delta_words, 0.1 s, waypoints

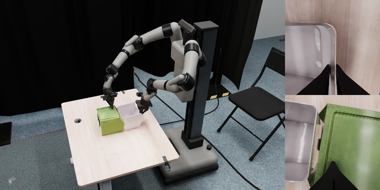R -199 1106 1470, 22 86 -45, -89 -1 -45, 0. L -8 1177 1505, -21 97 6, 92 18 34, 10. Camera 1246, 0 56 83, 100 0 0

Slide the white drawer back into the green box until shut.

R down 6 away 3 tipaway 1 L left 23 up 2 near 7 cw 1 tipleft 1 close 10
